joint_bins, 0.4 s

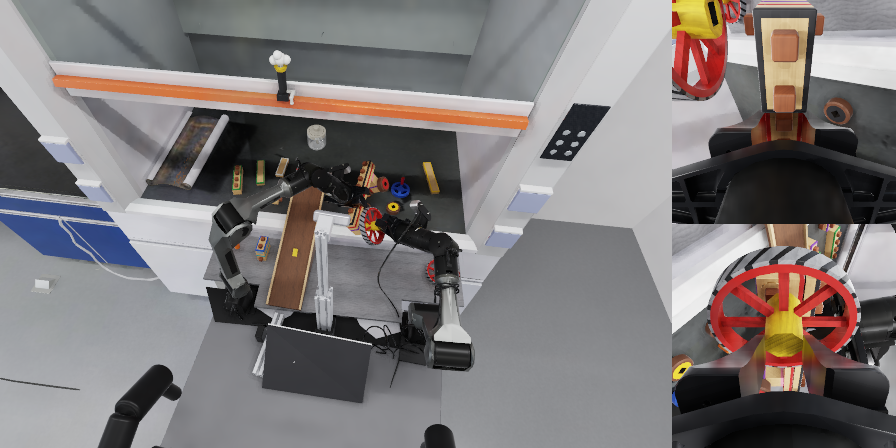R joints 6 45 -44 52 58 5, 183 -132 214, 52 71 -48, -6 59 81, 27. L joints -42 95 -87 -22 52 -31, 283 -51 176, 24 -61 -76, 13 79 -59, 31. Camera -461 -101 1108, 57 10 -82, 17 -98 1

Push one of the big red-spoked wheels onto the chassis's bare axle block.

146 129 132 120 111 140 36 128 128 128 128 128 128 46
